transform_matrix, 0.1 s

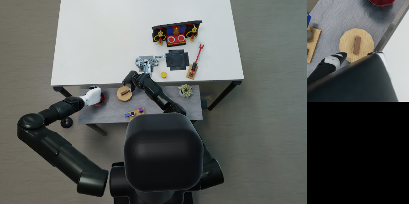R 497 116 29, -16 39 -91, 85 52 7, 39, tips -30 54 207, -23 108 201, -28 70 135, -50 80 129, -71 91 124. L 458 310 25, 42 11 -90, 14 -99 -6, 31, tips 12 58 214, 6 109 210, 19 64 148, 41 72 143, 64 83 142. Camera 33 -11 1188, 30 -2 -95, -6 -100 0
right matrix: -0.503 0.849 -0.164 0.497 0.758 0.524 0.387 0.116 0.414 0.071 -0.907 0.029; gripper: 0.039; thumb: -0.030 0.054 0.207; index: -0.023 0.108 0.201; middle: -0.028 0.070 0.135; ring: -0.050 0.080 0.129; little: -0.071 0.091 0.124
left matrix: 0.898 0.144 0.417 0.458 0.106 -0.988 0.115 0.310 0.428 -0.059 -0.902 0.025; gripper: 0.031; thumb: 0.012 0.058 0.214; index: 0.006 0.109 0.210; middle: 0.019 0.064 0.148; ring: 0.041 0.072 0.143; little: 0.064 0.083 0.142

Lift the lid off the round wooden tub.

right matrix: -0.495 0.855 -0.156 0.500 0.764 0.513 0.390 0.121 0.414 0.074 -0.907 0.023; gripper: 0.044; thumb: -0.030 0.055 0.207
left matrix: 0.896 0.146 0.420 0.458 0.109 -0.988 0.112 0.307 0.431 -0.055 -0.901 0.024; gripper: 0.038; index: 0.007 0.108 0.209
